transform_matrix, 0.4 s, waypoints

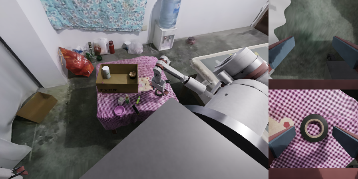R 398 -562 19, 6 -33 -94, -99 -14 -1, 78. L 536 386 -43, 2 -2 -100, -1 -100 2, 78. Base. Head -42 51. Camera 99 -38 781, 46 -41 -79, -67 -74 0
right matrix: 0.127 -0.990 0.056 0.398 -0.933 -0.139 -0.333 -0.562 0.337 -0.010 -0.941 0.019; gripper: 0.078
left matrix: 1.000 -0.008 0.018 0.536 -0.008 -1.000 -0.019 0.386 0.019 0.019 -1.000 -0.043; gripper: 0.078
base: 0.000 0.000 0.000
head: -0.731 0.892

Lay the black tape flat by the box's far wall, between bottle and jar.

right matrix: 0.127 -0.990 0.056 0.398 -0.932 -0.138 -0.334 -0.563 0.339 -0.010 -0.941 0.013; gripper: 0.052
left matrix: 1.000 -0.007 0.019 0.536 -0.007 -1.000 -0.019 0.386 0.019 0.019 -1.000 -0.042
base: 0.000 0.000 0.001
head: -0.730 0.891
